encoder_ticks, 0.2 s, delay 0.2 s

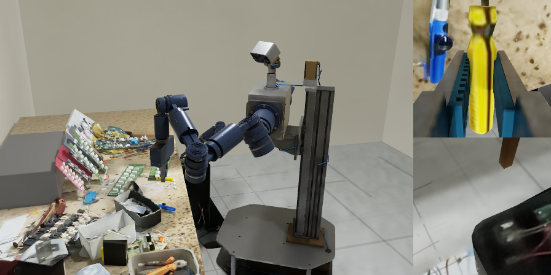R joints 112 -90 72 77 -11 -51 -158, 648 -414 -162, 76 -1 -65, 0 -100 1, 92. L joints -150 -29 136 -117 -85 111 -51, 417 523 116, 0 -1 -100, 3 -100 1, 12. Torso joints 416. Base. Head 53 43. Camera -170 1953 851, 26 -90 -34, -96 -27 0
3325,1025,2872,2922,1924,1465,253,92,343,1718,3593,721,1083,3314,1466,12,416,0,0,2048,2651,2537

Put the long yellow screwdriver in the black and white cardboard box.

3325,1025,2872,2922,1924,1465,253,91,346,1723,3592,734,1089,3311,1509,0,416,0,0,2048,2650,2536
